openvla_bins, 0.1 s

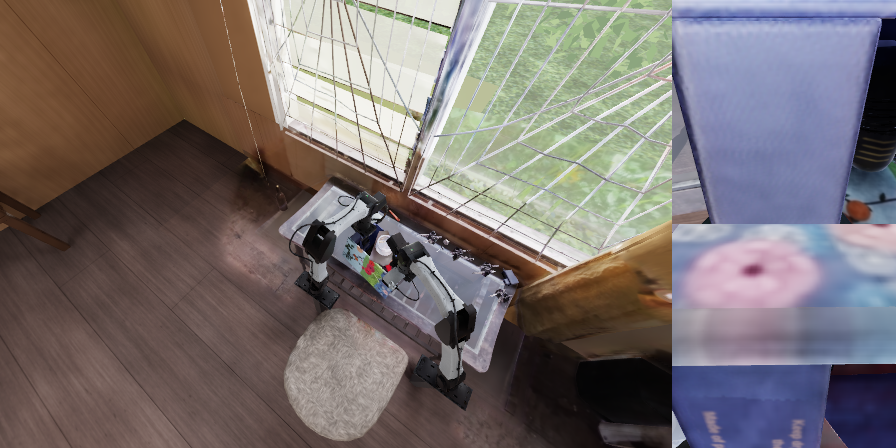R 278 202 1048, 16 42 90, -67 -62 41, 30. L 115 45 1144, -1 51 86, 66 65 -38, 32. Camera 1156, 0 -52 -85

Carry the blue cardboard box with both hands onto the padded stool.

128 128 128 128 128 128 0 128 128 128 128 128 128 0
